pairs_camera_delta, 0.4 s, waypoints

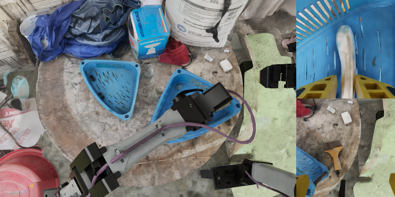R 389 -68 613, -9 -15 98, 99 -6 9, 94. L 174 37 707, 32 -1 95, 47 87 -15, 21. Camera 832, 7 -33 -94

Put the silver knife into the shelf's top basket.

R: position x=+0 y=+0 z=+0 | L: position x=+0 y=+1 z=+0 rotation rx=-0.1 ry=+0.0 rz=-0.1 grip=+13
